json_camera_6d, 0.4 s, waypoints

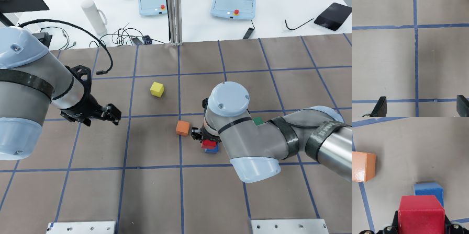R 123 89 603, 5 41 91, 99 10 -10, 50. L -235 21 525, 5 41 91, 100 -4 -4, 88. Camera 694, -5 -41 -91
{"right": {"position": [0.123, 0.089, 0.603], "rotation": [0.131, -0.906, 0.403, 0.990, 0.099, -0.099], "gripper": 0.050}, "left": {"position": [-0.235, 0.021, 0.525], "rotation": [-0.023, -0.909, 0.415, 0.998, -0.042, -0.036], "gripper": 0.088}}

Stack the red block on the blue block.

{"right": {"position": [0.142, 0.094, 0.601], "rotation": [0.106, -0.908, 0.406, 0.993, 0.076, -0.089], "gripper": 0.010}, "left": {"position": [-0.235, 0.021, 0.525], "rotation": [-0.024, -0.909, 0.415, 0.998, -0.042, -0.035], "gripper": 0.087}}
